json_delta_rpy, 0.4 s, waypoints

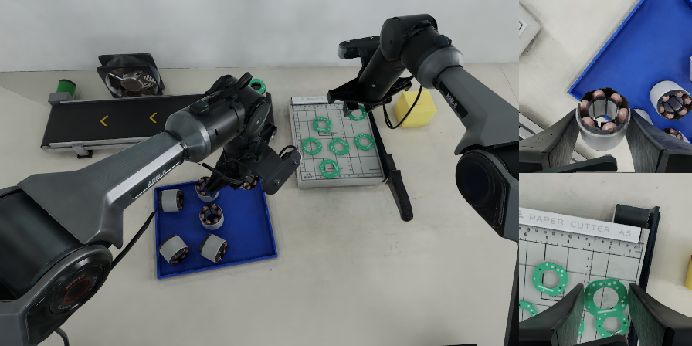R 519 -216 48, 18 3 -98, 16 -99 0, 41. L 362 30 54, 8 2 -100, -73 68 -4, 43. Camera 89 9 589, 46 -2 -89, -4 -100 0

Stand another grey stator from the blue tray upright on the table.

{"right": {"position": {"x": -1.0, "y": 1.6, "z": -1.0}, "rotation": {"roll": 0.2, "pitch": 0.2, "yaw": 0.4}, "grip": 0.35}, "left": {"position": {"x": -56.7, "y": -32.7, "z": -7.0}, "rotation": {"roll": -17.8, "pitch": -5.1, "yaw": 17.7}, "grip": 0.37}}
